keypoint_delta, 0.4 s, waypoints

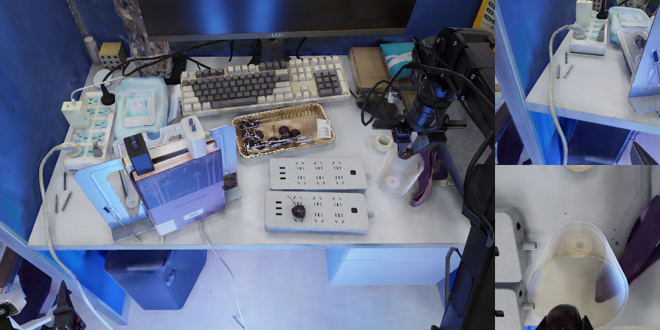R 312 596 445, 1 100 -2, 100 -1 -1, 23. L -350 601 165, -20 27 94, 98 -1 21, 88. Camera 718, -1 82 57, 100 1 0

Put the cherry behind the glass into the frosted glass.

R510502499504500500495501501 L500500500
